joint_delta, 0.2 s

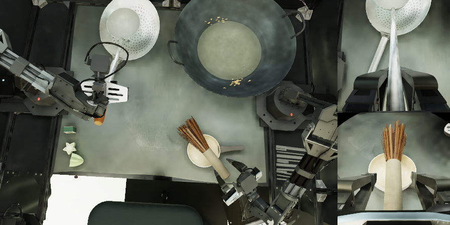R joints 73 26 12 -50 96 138, -259 -218 108, 67 59 -45, 67 -74 2, 53. L joints -29 -5 17 35 97 -116, -20 177 211, 60 -1 -80, -3 -100 -1, 11. Camera -284 -27 1012, 22 1 -98, 6 -100 1

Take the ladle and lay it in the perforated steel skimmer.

R499502499495502502501 L492502502513502498489
